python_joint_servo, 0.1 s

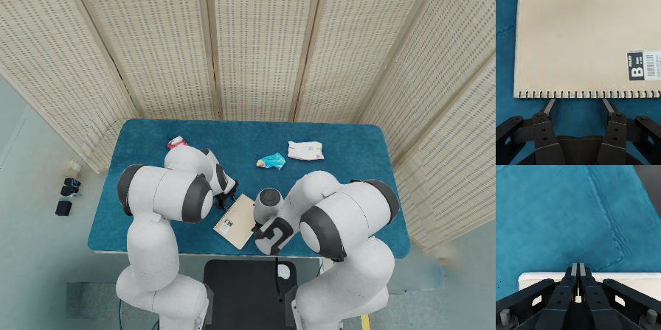R joints 11 11 18 -162 -18 175 128, 303 -40 30, 3 5 -100, -81 58 0, 1. L joints -13 20 -2 -141 -37 148 99, 406 104 19, -20 -28 -94, -81 58 0, 50. Camera -86 15 1228, 50 1 -87, 3 -100 1
right.servo_j([0.198, 0.185, 0.307, -2.828, -0.323, 3.049, 2.229])
right.gripper.move(0.001)
left.servo_j([-0.235, 0.355, -0.027, -2.454, -0.639, 2.584, 1.733])
left.gripper.move(0.050)

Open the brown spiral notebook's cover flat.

right.servo_j([0.217, 0.197, 0.284, -2.823, -0.341, 3.056, 2.243])
right.gripper.move(0.000)
left.servo_j([-0.237, 0.366, -0.029, -2.456, -0.643, 2.601, 1.736])
